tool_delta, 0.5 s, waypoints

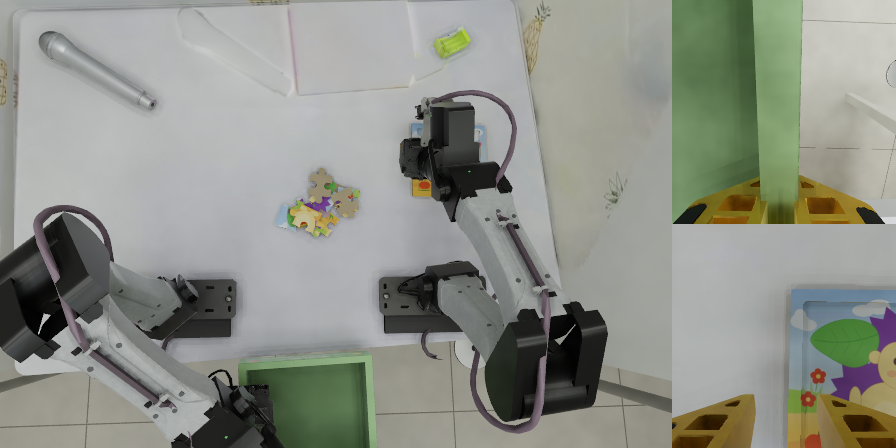R 207 784 263, -3 87 49, 100 2 3, 30. L -98 802 -177, -2 99 -16, -100 -3 -5, 7. Camera 859, 7 98 16, 100 -7 0

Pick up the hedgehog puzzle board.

R490503502497500502501 L512490492507504498493
